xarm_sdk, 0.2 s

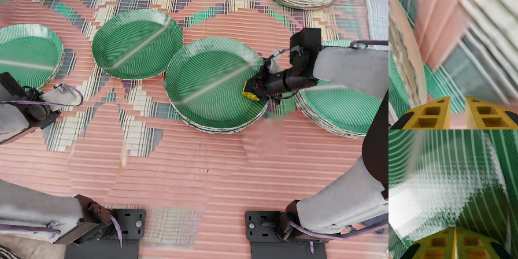R 370 -152 42, 22 59 -77, -24 -74 -63, 0. L 336 479 20, 54 46 -70, -55 -44 -71, 12. Camera 57 -7 557, 35 2 -94, 1 -100 -2
right.set_servo_cartesian([369.8, -152.2, 42.0, -140.7, -1.0, -18.9])
right.set_gripper_position(0)
left.set_servo_cartesian([336.4, 478.7, 20.3, -134.7, 0.6, -50.4])
left.set_gripper_position(111)

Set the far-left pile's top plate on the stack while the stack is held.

right.set_servo_cartesian([362.1, -158.8, 29.6, -144.1, 0.8, -19.9])
left.set_servo_cartesian([351.5, 487.9, 46.5, -129.7, 0.2, -50.8])
left.set_gripper_position(110)
